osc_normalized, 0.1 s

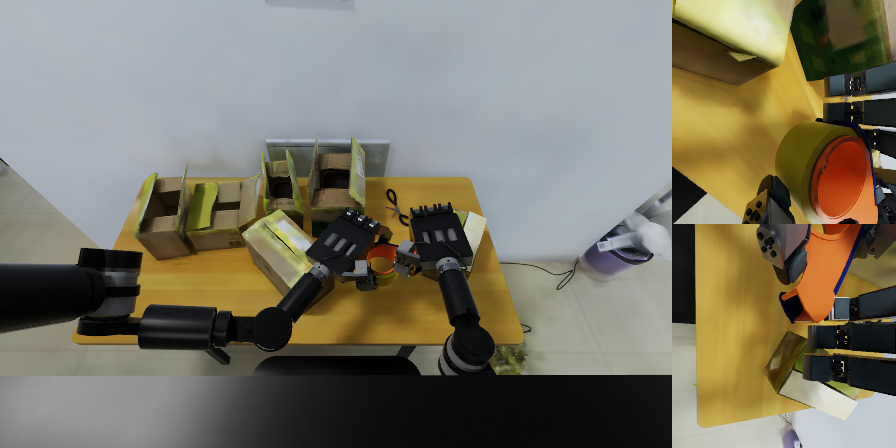R 429 -190 168, -14 -7 -99, -79 61 7, 22, tips -108 -65 132, -111 -113 124, -75 -117 124, -46 -127 116. L 417 -85 152, -6 -21 -98, 100 1 -6, 65, tips -107 49 142, -143 153 130, -96 147 136, -70 163 128. Base. Head 0 54. Camera 42 2 860, 58 0 -81, 0 -100 0

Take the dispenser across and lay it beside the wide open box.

[-0.008, 0.007, -0.001, 0.004, 0.004, 0.000, -0.04, -0.004, 0.017, 0.012, -0.062, -0.083, 0.058, -0.096, -0.132, 0.060, -0.111, -0.165, 0.070, 0.000, 0.000, 0.000, 0.000, 0.000, 0.000, -0.10, 0.000, 0.000, 0.000, 0.000, 0.000, 0.000, 0.000, 0.000, 0.000, 0.000, 0.000, 0.000, 0.000, 0.000, 0.000, 0.000, 0.000]
